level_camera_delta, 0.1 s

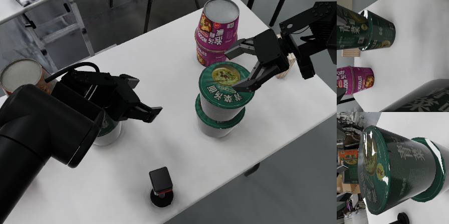R 142 530 378, -79 61 -8, 6 -5 -100, 88. L -49 571 335, 58 69 43, -59 0 80, 88. Camera 781, 0 89 46, 100 0 0

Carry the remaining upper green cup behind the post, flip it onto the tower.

R462494501499498503501 L474491498498498503501
